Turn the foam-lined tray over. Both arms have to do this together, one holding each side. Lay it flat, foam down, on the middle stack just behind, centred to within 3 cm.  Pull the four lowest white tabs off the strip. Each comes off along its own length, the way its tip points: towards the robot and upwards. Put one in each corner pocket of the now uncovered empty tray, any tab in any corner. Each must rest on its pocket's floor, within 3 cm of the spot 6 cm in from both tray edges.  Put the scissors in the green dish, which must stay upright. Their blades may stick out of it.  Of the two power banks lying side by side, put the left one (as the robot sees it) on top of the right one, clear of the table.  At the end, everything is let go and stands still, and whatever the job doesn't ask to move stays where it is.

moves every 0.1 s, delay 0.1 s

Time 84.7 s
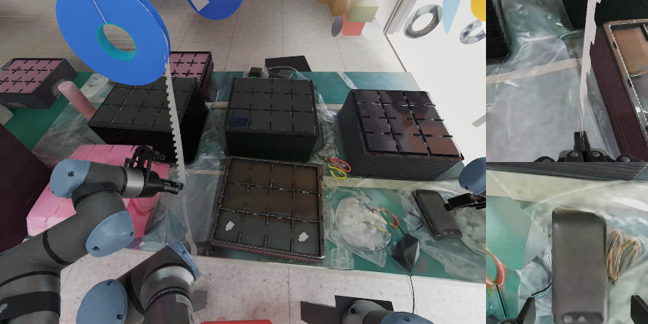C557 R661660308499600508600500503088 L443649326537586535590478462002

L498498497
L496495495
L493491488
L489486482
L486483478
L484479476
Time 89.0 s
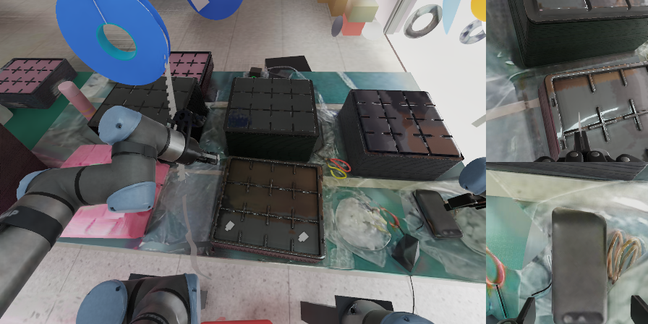C557 R661660308499600508600500503088 L474636341544586528587467464002

L554583520488500490498
L547574511490500492498
L537558504492500494498
L524539500495500496498
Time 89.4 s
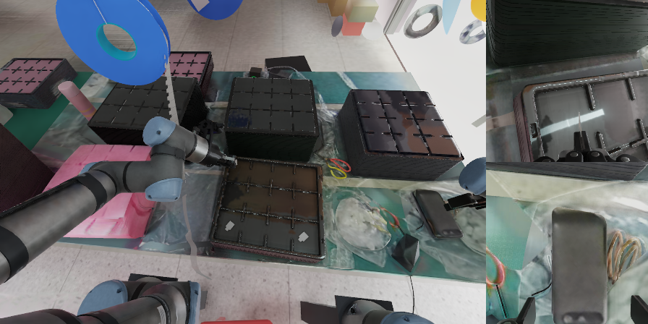C557 R661660308499600508600500503088 L487655348551584520584457467002

L514524498497500497498
L507513497
L504507497
L502504497
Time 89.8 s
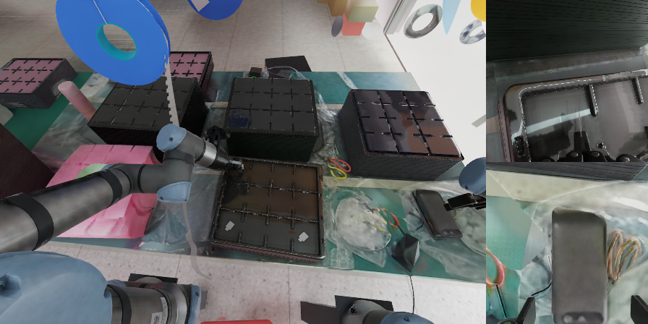C557 R661660308499600508600500503088 L491662348553583517583453469002

L501503498
L501502498
L500502498
L500502498
L500502498
L500502498
L500502498
L500502498
L500501498
hold
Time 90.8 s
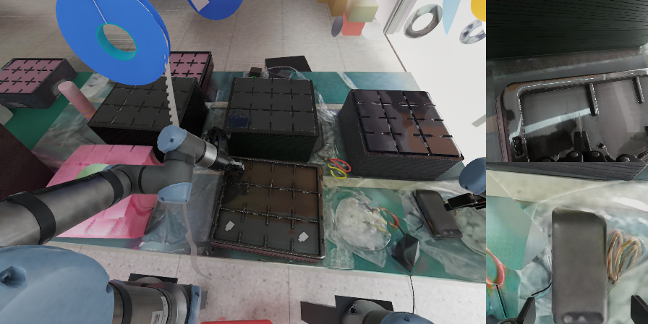C557 R661660308499600508600500503088 L492663348554583517583453469002

hold
hold
L500499500500500500514
L500499500500500500509
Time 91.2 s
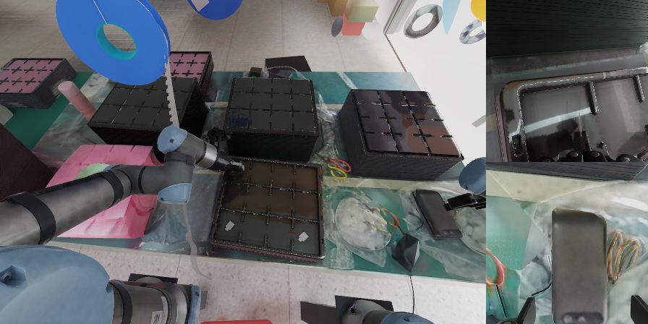C557 R661660308499600508600500503088 L492664348554583517582453469002

L500499500500500500509
L500499500500500500509
L495491499500500500505
L490484497
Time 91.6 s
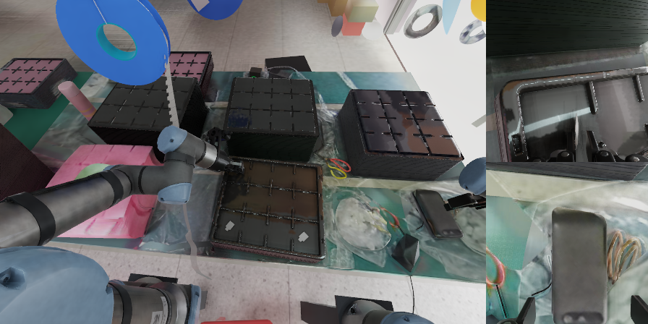C557 R661660308499600508600500503088 L492663347554583517582453469014

L478472487502500502516
L467463477504501503516
L459457467507502505516
L453456458508503506516
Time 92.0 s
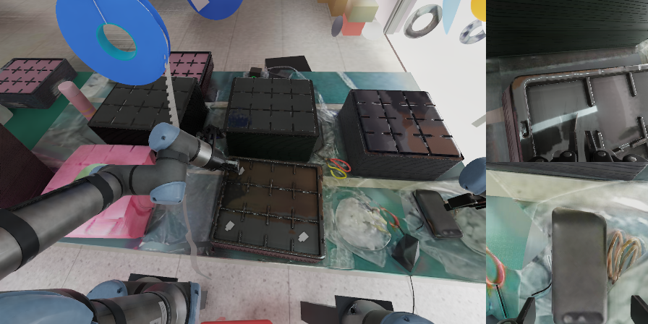C557 R661660308499600508600500503088 L489659346553583517583453469011

L451455453509503507510
L449455450510503507500
L449456449510503507500
L449456449510503508500
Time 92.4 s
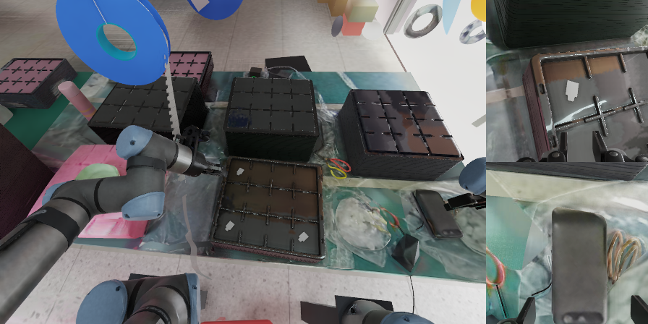C557 R661660308499600508600500503088 L476646334549584523584461463027

L454461453509503507500
L460466458508503506500
L472476470505502504500
L482484481504501503500
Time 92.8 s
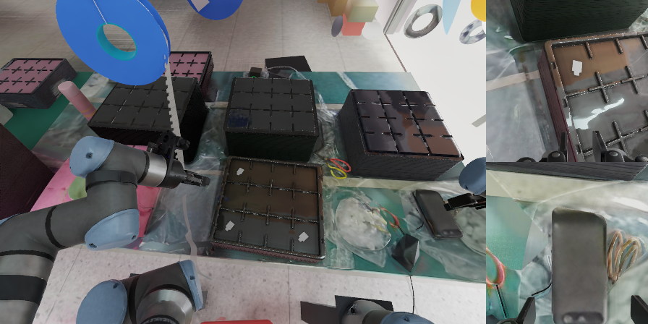C557 R661660308499600508600500503088 L464636323545585528585469458027

L491490490
L495495496
L498497499
L499498500
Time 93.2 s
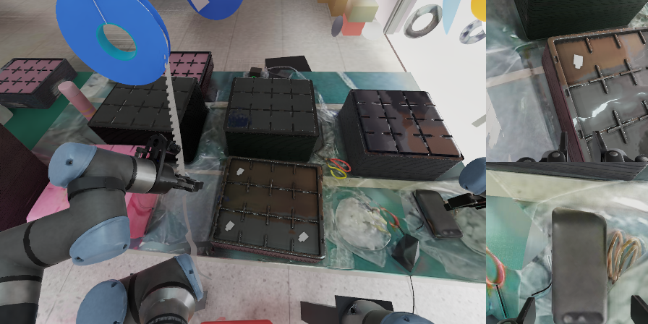C557 R661660308499600508600500503088 L461633319544585530585471457027

L499498501
L499498501
L499499501
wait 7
L493501502
L476506505501498502500
L455513507501496503500
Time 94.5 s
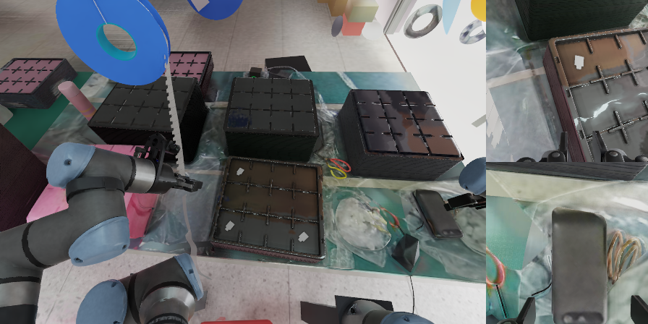C557 R661660308499600508600500503088 L460633320543585530586472457027

L438519507502495504500
L431522505502494505500
L440521502502495504500
L458515500501496503500
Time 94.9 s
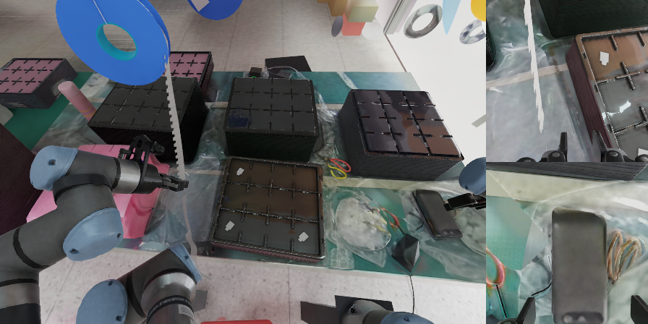C557 R661660308499600508600500503088 L447636322539586534588476460027

L475510498
L488507498
L495505498
L499504498
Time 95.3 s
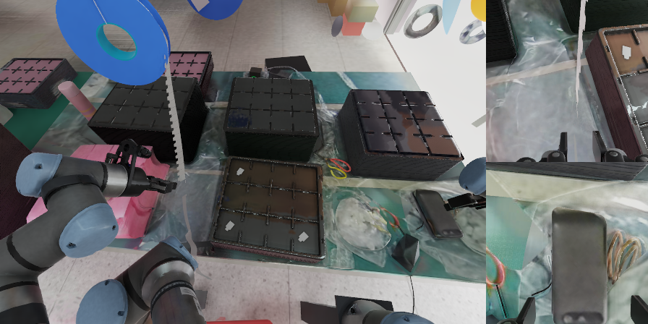C557 R661660308499600508600500503088 L439639322536586535590478462027

L500503499
L501502499
L501502499
L501502499
L501502499
L501502499
L501502499
L501502499
L501502499
L501502499
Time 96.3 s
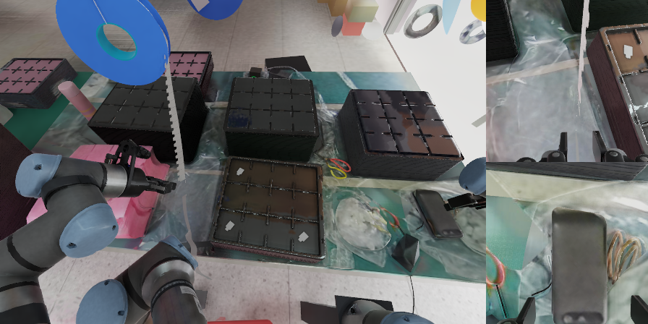C557 R661660308499600509600500503088 L438639322536586535590478462027

hold
hold
hold
hold
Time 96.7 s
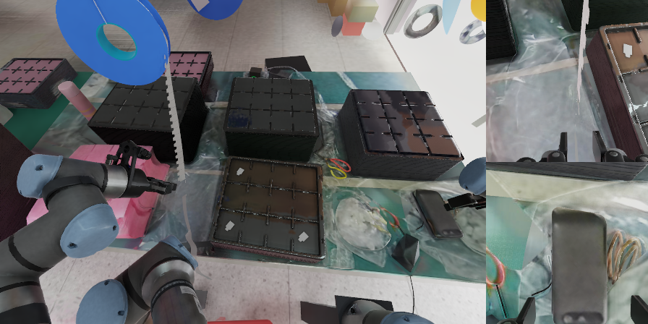C557 R661660308499600509600500503088 L439640322536586535590478462027

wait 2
L501502505
L506510515
L513518524
L517521526
L515517520
L511512513
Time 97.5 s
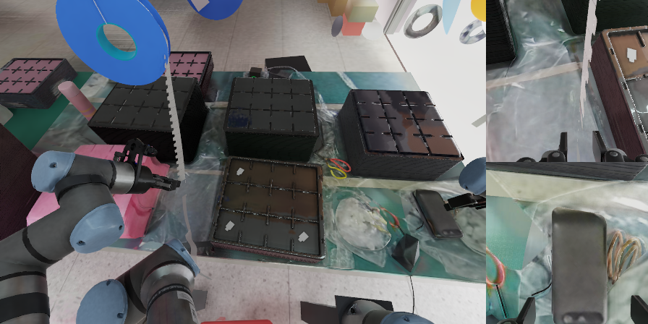C557 R661660308499600509600500503088 L441643326536586535590478462027

L507507507
L503504503
L501502502
hold
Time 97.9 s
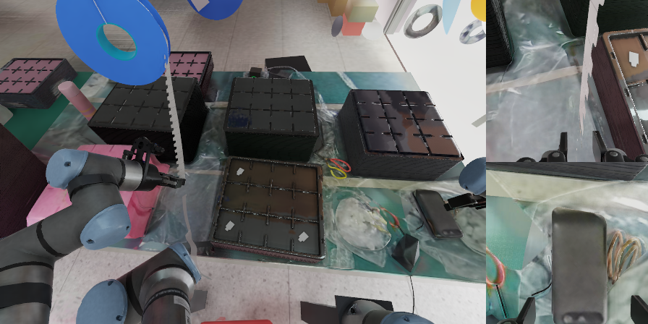C557 R661660308499600509600500503088 L443645329536586535590478462027

hold
L500500500500500500473
L500500500500500500473
L500500500500500500473
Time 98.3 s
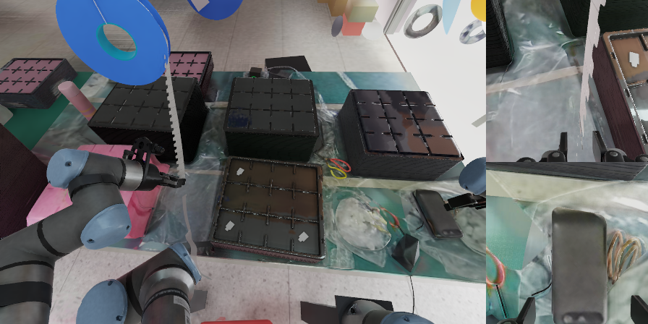C557 R661660308499600509600500503088 L443645329536586535590478462027

hold
L500500500500500500480
L500500500500500500495
hold
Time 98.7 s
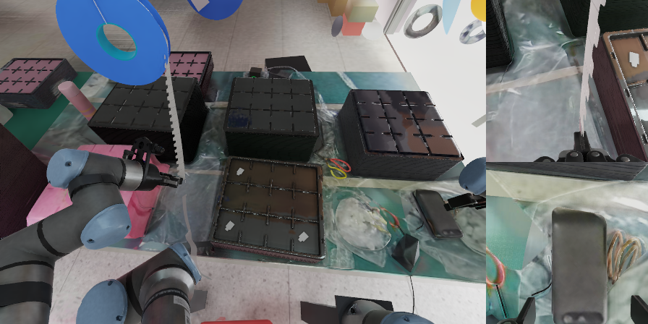C557 R661660308499600509600500503088 L443645329536586535590478462002

hold
L498498497
L497496494
L493491488
L489487482
L486483477
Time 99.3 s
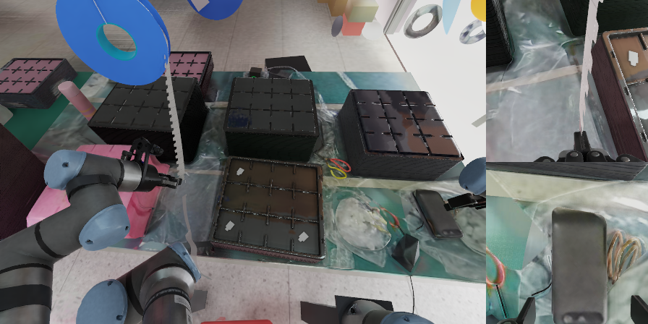C557 R661660308499600508600500503088 L442644327536586535590478462002

L484479475
L490478478
L497478483
L516472492
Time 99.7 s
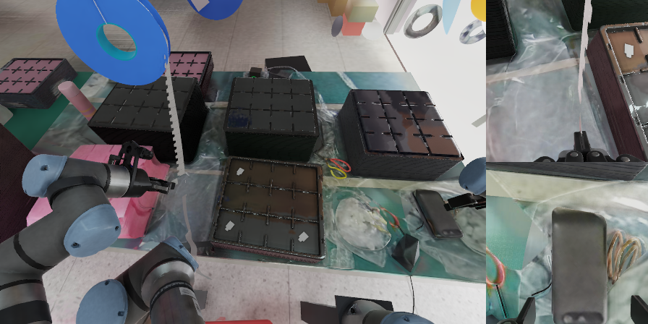C557 R661660308499600508600500503088 L439640322536586535590477462002

L532467499500501500498
L540466504
L542467506
L532476505
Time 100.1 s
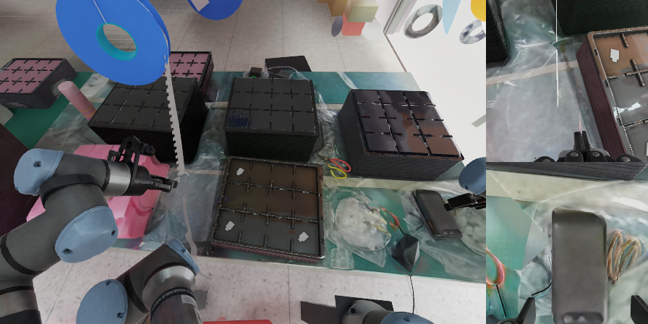C557 R661660308499600508600500503088 L445634321537586535590477462002

L521484504
L512490503
L506494502
L502496501
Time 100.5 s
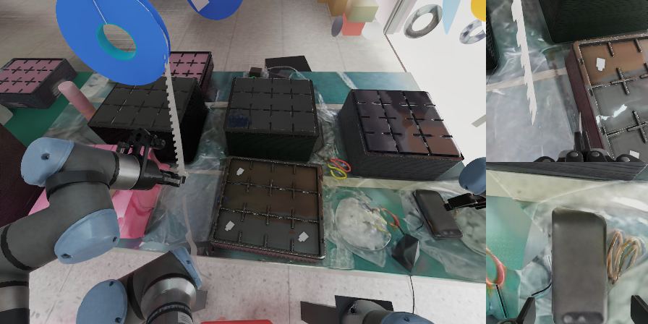C557 R661660308499600508600500503088 L451629322537586534589477461002

L501497501
L500498501
hold
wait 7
L501499501
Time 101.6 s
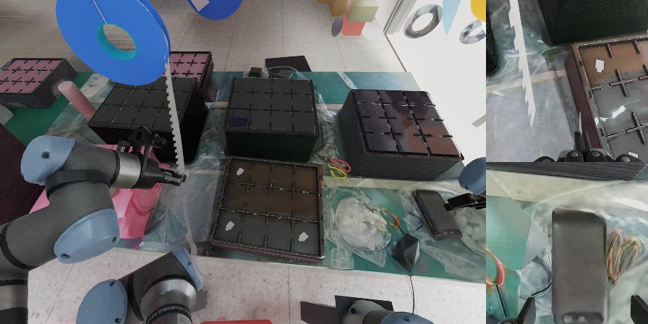C557 R661660308499600508600500503088 L451628322537586535589478461002

L505498507500501499498
L511496516499503498498
L520495526499504497498
L533495538498506496498
L548498548497507495498
